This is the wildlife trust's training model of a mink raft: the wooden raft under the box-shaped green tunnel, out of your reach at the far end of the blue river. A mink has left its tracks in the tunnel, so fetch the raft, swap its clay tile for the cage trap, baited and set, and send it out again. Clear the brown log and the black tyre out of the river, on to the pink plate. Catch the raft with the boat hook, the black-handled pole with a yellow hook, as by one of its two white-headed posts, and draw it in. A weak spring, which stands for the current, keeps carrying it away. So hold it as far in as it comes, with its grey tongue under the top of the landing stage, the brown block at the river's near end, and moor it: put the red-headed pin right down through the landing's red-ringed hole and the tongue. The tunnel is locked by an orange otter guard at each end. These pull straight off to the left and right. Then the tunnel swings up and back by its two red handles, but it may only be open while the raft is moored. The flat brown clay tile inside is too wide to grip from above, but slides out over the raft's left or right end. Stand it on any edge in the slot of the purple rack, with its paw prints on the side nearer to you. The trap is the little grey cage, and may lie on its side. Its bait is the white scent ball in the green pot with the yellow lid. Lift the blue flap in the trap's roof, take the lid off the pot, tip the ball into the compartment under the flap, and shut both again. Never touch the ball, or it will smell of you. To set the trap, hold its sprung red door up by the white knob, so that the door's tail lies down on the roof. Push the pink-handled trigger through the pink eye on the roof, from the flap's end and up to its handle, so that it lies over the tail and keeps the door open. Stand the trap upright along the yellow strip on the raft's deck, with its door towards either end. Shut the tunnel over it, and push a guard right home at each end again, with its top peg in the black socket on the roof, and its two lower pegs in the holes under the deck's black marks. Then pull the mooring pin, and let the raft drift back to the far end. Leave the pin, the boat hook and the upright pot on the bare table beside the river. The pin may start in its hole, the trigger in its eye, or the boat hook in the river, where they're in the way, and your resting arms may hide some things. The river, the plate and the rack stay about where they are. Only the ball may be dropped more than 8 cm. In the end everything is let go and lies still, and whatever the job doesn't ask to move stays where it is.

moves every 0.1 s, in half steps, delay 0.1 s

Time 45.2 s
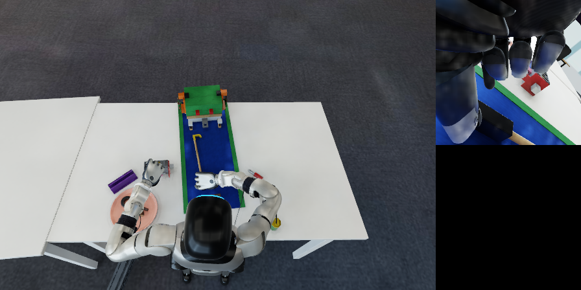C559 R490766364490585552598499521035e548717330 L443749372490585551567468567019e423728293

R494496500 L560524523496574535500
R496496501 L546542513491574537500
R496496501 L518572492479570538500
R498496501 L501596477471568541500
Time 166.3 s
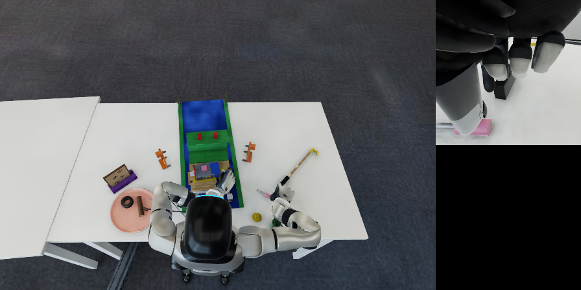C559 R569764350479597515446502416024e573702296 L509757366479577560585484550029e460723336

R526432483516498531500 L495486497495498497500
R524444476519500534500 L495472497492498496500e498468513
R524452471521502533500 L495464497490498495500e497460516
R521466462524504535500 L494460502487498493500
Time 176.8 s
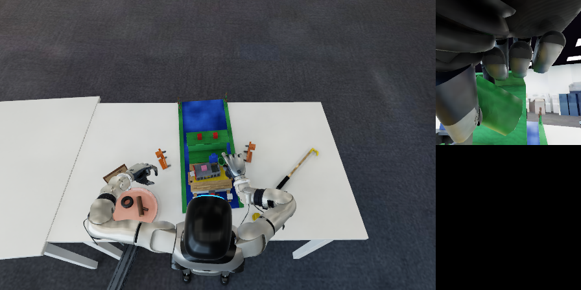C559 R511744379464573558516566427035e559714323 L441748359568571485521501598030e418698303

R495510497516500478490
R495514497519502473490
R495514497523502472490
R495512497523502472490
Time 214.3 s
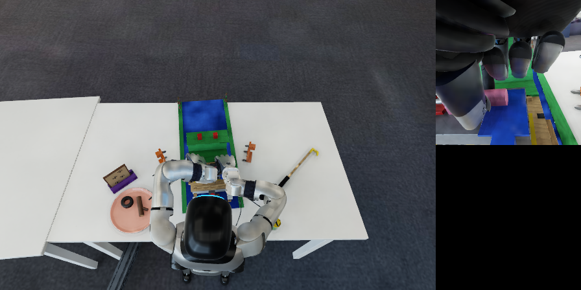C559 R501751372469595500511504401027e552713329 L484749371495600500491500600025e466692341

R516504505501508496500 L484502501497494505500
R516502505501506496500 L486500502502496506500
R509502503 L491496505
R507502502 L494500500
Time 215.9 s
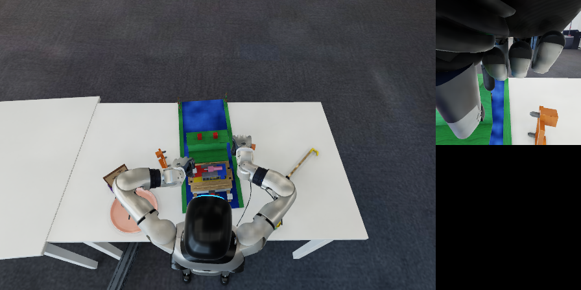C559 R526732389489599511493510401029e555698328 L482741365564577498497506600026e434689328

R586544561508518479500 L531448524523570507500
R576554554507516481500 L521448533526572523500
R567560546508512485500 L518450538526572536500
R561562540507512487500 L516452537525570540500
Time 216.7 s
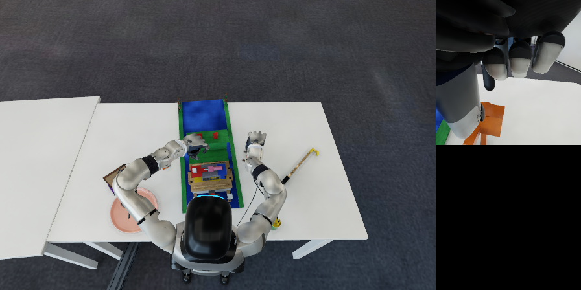C559 R541747402502599517483517403029e550707331 L488725376524595479572497570026e439684330

R509498501 L509464535527550527500e538504526
R507498502 L510466539531548526500
R504498501 L502478547542546527500
R504498501 L500486554552546524500
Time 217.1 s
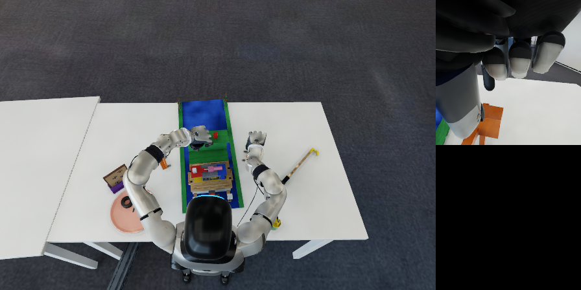C559 R542747402503598517483517403029e551707331 L490721383501600493589502545026e445684334

L492502561564544522500
L489514566571540519500
L488524569574538516500
L487526571576538516500
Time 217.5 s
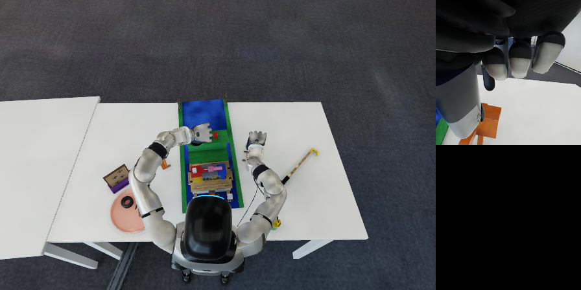C559 R542747402503598517483517403029e551707331 L488725394491594533598501522026e447686336

L494510546551526509500
L503496522526514502500
L509490503508506498500
L509494501
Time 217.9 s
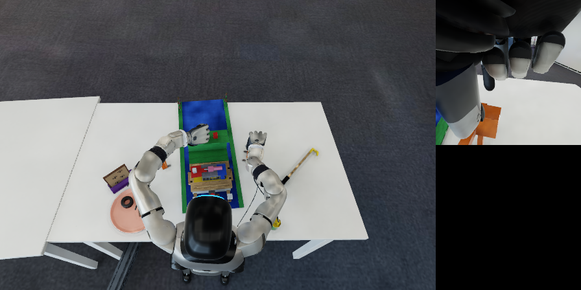C559 R542747402504598517483518403029e551707331 L486727399492584553599503511026e446689337

L508494499
L506494500
L506496500
L506496500
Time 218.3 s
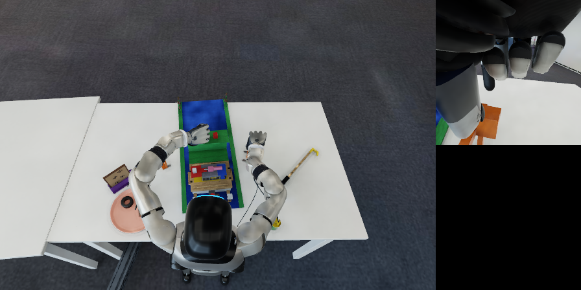C559 R542747402504598517483518403029e551707331 L486727399492584554599502511027e446689337

L504498501
hold
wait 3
R502506499 L499506503
R504512499 L497510505
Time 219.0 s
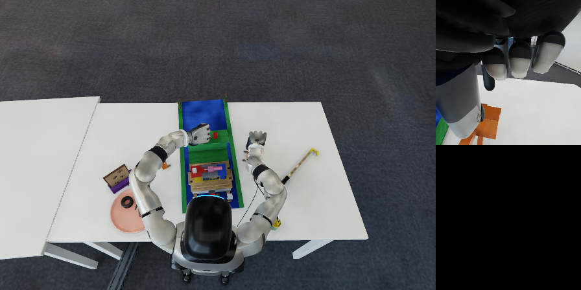C559 R542747402504598517483518403029e550708331 L487727400493584554599502510027e447690337

R508524499500502500500 L497520509499498498500
R508534498498504501500 L495528512
R504536499 L493532513
R502534499 L493528513
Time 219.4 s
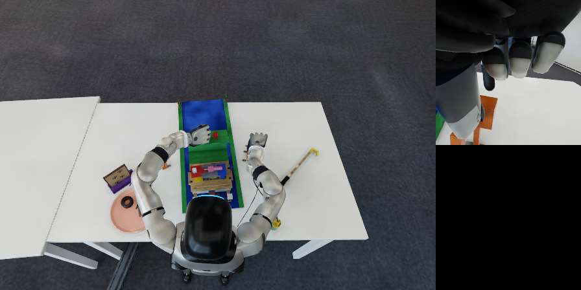C559 R544752402504599517481517403029e550710331 L487732401495585553599500511027e448693338

R500524500 L494518508
R499512498 L495506504
R499506498 L494502502
R497506499 L496502501
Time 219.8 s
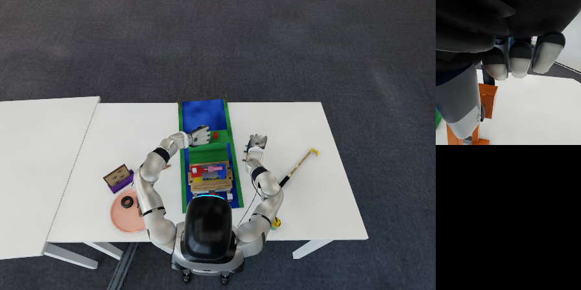C559 R544753402504598517481518403029e549711331 L487733402494584553599499511027e449694338

R497506499 L496502501
R497506497 L496502499
R497504499
hold
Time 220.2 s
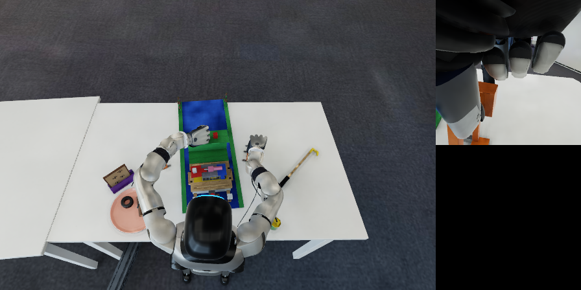C559 R544754402504598517481517403029e549711331 L486733402494584553599500511027e449694338

hold
hold
hold
R497502499500500500468 L500498500502500499471
R499502498500500500468 L500498500502500499471
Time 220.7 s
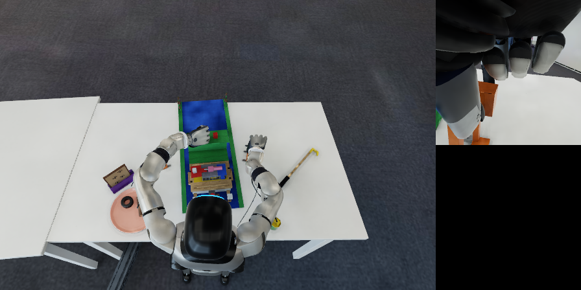C559 R544754402504598517481517403017e549711331 L486734402493584553599501511017e448694338

R500502500500500500486 L503498501502500499486
R502500499500500500486 L503498501502500499486
R502500499500500500486 L503498501501500497486
hold
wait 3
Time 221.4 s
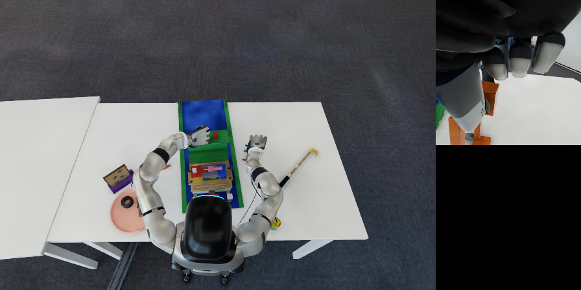C559 R544754402504598517481518403017e549712331 L486734402494584554599500511017e448694338

hold
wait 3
L501498496
L501496489
L503494476498502501490
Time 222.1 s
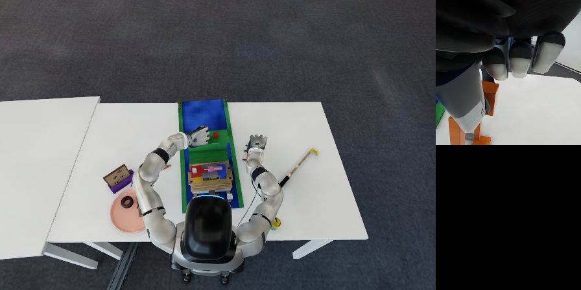C559 R544754402504598517481518403017e549712331 L486734401494584554599500512017e447694338

L505490463
L507486448
L506486439
L508492432
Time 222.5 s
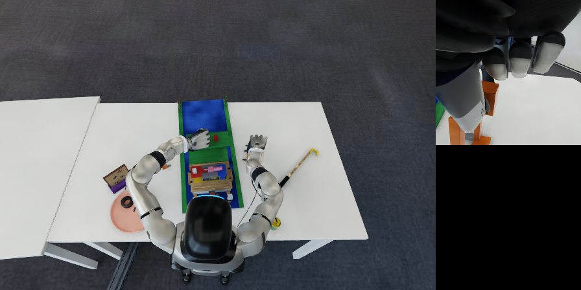C559 R544754402504598517481518403017e549712331 L487731394494583555599500511018e442691335

L509496428
L508504426
L508510424
L508516426
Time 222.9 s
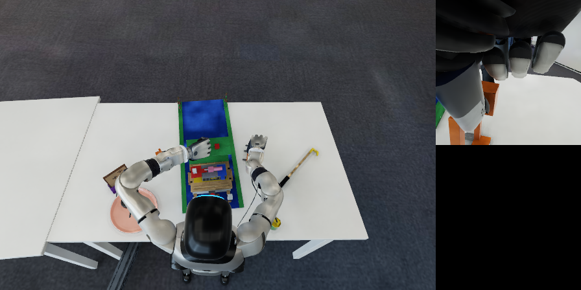C559 R544754402504598517481518403017e549711331 L488730381495584555599499511018e435689330

L507520429
R499492496500498500490 L505526437
R498484492500496500490 L503528444
R492474488501492502490 L501530451
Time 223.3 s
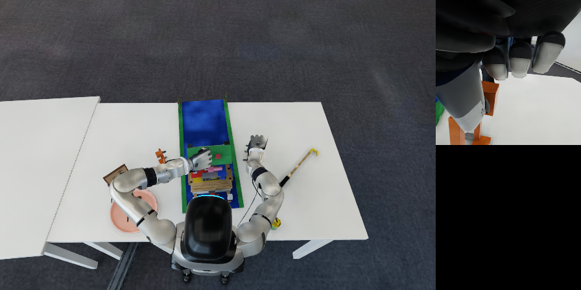C559 R545753401504599516480517403017e550710330 L489732373495583555599498512018e432690327

R486464488501490502490 L502532453
R479452481503486503490 L501534458e489526497
R473446475503484503490 L501536458497502505490e491528499
R468460458504478505490 L502538460495502506490
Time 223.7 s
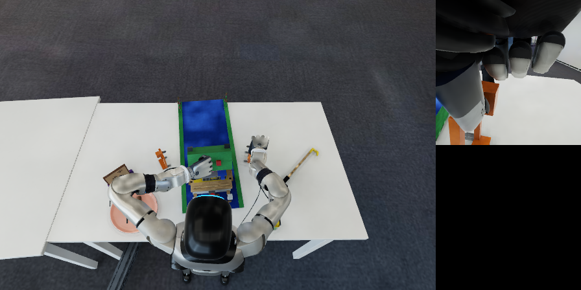C559 R545748396502599516485516402017e556707327 L489735367495582557599497513018e431693326

R460476446504474505490 L502538460495502506490
R454484435504470507490 L500542460494502506490
R449486432504470507490 L502544460492502507490
R438486431504470507490 L502546460492504507490
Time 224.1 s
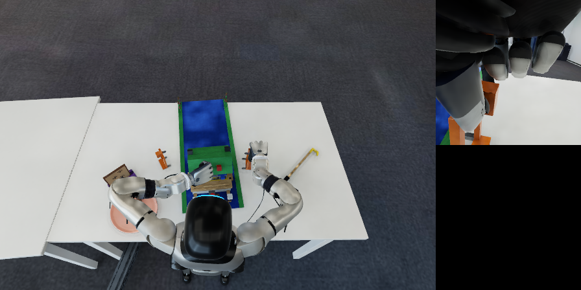C559 R540746385497599515499515401017e563704321 L490738363495581558599497514018e430696326

R433488433504472507490 L500548460492504507490
R451490459504482505490 L498550461492504507490
R474490485505490503490 L499550463492502507490
R488488502505496503490 L499552465492502507490
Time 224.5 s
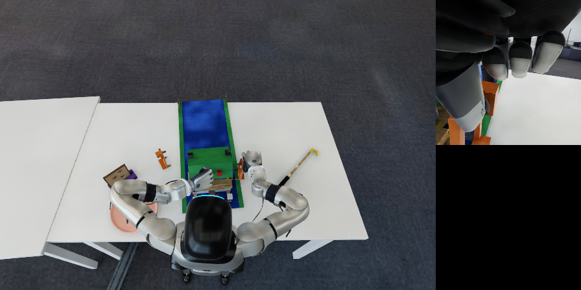C559 R533745376493599514509515401017e566703317 L490742359495581558599497513018e430700327

R493490504 L500550466494502506490
R493490504 L499550469494502506490
R495492504 L500546473497502505490
R496494501 L501542477
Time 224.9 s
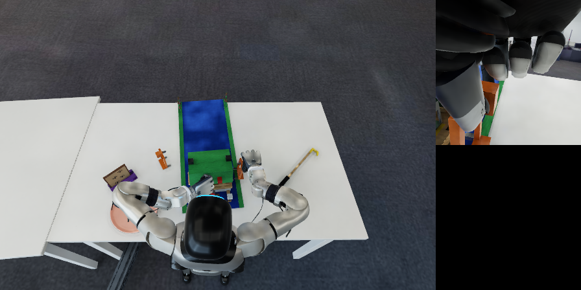C559 R532745376492599515509516402017e566703317 L491749354494583556599499512018e431705327

R496496501 L502538479
L502536480501502504490
L501538483
L500526487
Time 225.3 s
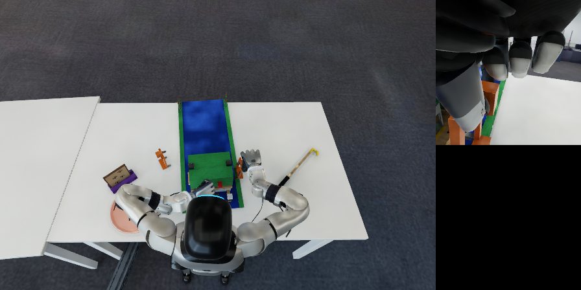C559 R532744376492598516510517402017e566703317 L491755352493582557599500512018e432710328

L499514490
L501510489
L501510489
L501510489
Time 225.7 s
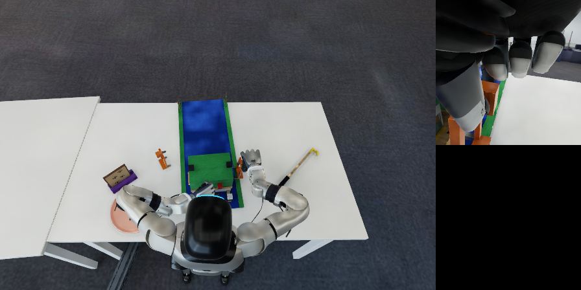C559 R532744376492598516510517402017e566703317 L491755352493582558599499513017e432711328

L501510489
L501510489
L501510489
L501510489499504503518
L501510489499504503518
L501510489497504503511
L502510485494504502500
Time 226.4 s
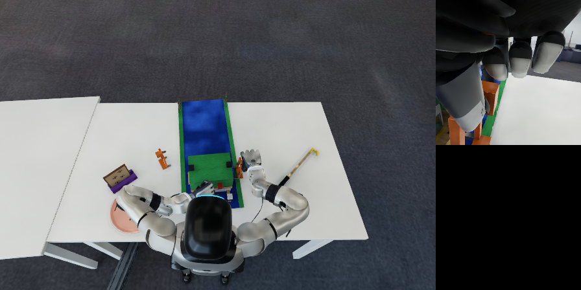C559 R532744376492598516510517402017e566703317 L491756353493581559599499513027e432711328

L502508487494504502500
L499506492
L500504494
L498496494
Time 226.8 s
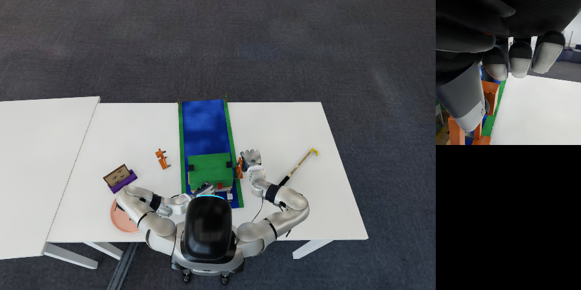C559 R532744376492598516510517402017e566703317 L491757352493582557599500511027e432711327

L498486492
L498470488500496500500
L499458484
L490426503502488499500
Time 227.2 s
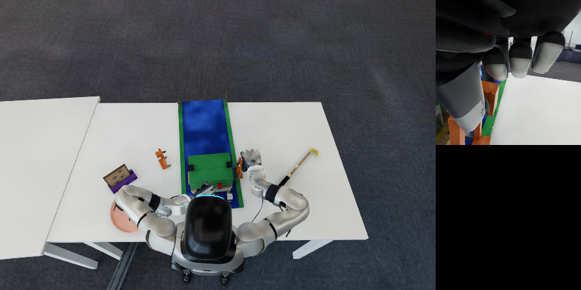C559 R532744376492598516510517402017e566703317 L491753349492582556599501513027e431708327

L483398526502480499500
L473388542498470501500
L472390544494468500500
L466392551493462498500
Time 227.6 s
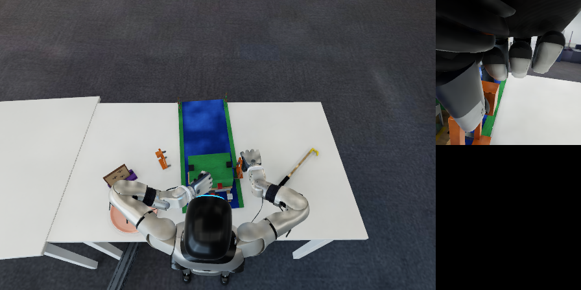C559 R532744376492598516510517402017e566703317 L487732357483580558596500527027e429696325

L461392556492458496500e493444471
L450406562491448490500e498466480
L440414569491440484500
L432434570493432477500
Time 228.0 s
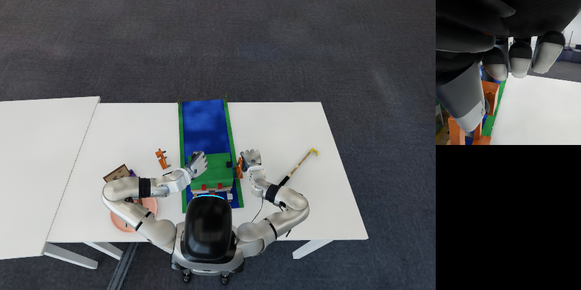C559 R532744376492598516510517402017e566703317 L479716366471583548585499553027e429687322

L424452570492426473500
L422472566492424469500
L422478565494424468500
L419486561496422468500
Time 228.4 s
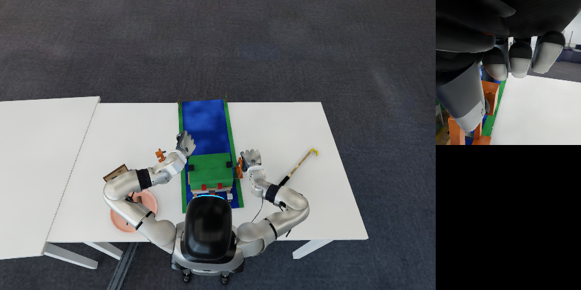C559 R532744376492598516510517402017e566703317 L467711377467590528554494584027e431686324

L418492559496422468500
L421504554494424468500
L424514551494426466500
L429540541495426464500
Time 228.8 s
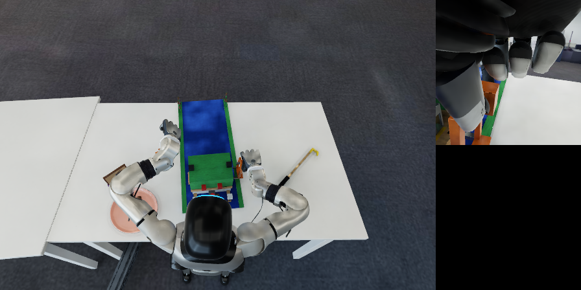C559 R532744376492598516510517402017e566703317 L455714387474596509512494599027e434688328

L433562534494428462500
L443590520496434459500
L454606513497438459500
L463610508501444462500
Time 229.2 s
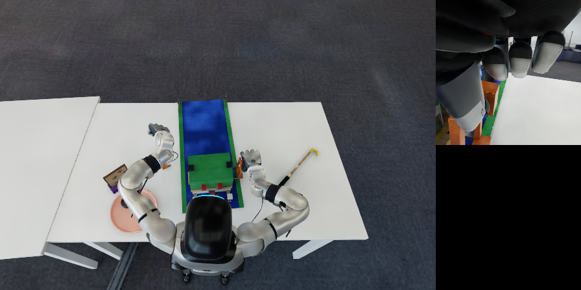C559 R532744376492598516510517402017e566703317 L445732390494600494473504596027e438697333

L467608508501448464500e516578510
L473558508505464475500e509550503
L482510510507480489500
L489482512508492499500
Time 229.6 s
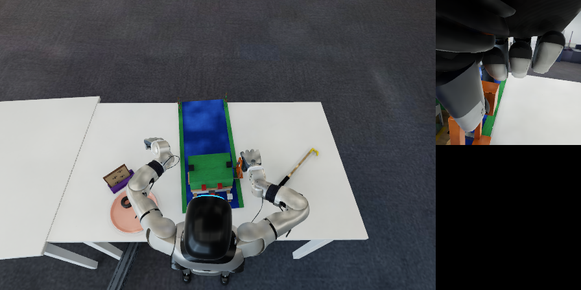C559 R532744376492598516510517402017e566703317 L442748389511599493455512588027e440707334

L492486509506496500500
L494486508506498500500
L494486508
L494490506
